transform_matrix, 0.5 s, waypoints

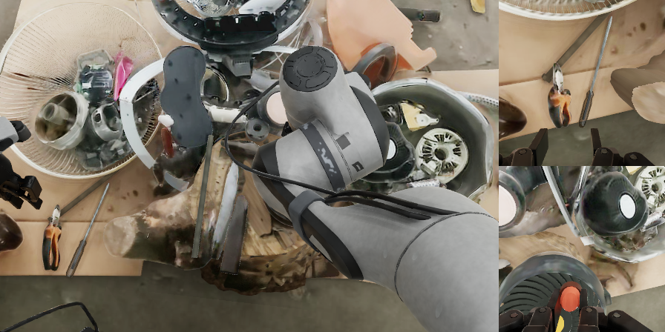R 505 -117 154, 2 -18 -98, -23 -96 17, 21. L 380 481 -27, -28 -26 -93, 2 -96 26, 45. Camera 196 -17 1104, 27 3 -96, 11 -99 0
right matrix: 0.974 -0.225 0.017 0.505 -0.219 -0.960 -0.176 -0.117 0.056 0.168 -0.984 0.154; gripper: 0.021
left matrix: 0.960 0.021 -0.278 0.380 -0.054 -0.965 -0.258 0.481 -0.273 0.263 -0.925 -0.027; gripper: 0.045

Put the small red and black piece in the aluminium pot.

right matrix: 0.987 -0.163 0.007 0.498 -0.160 -0.976 -0.148 -0.190 0.031 0.145 -0.989 0.148; gripper: 0.000
left matrix: 0.953 0.031 -0.302 0.369 -0.051 -0.965 -0.258 0.478 -0.300 0.261 -0.918 -0.018
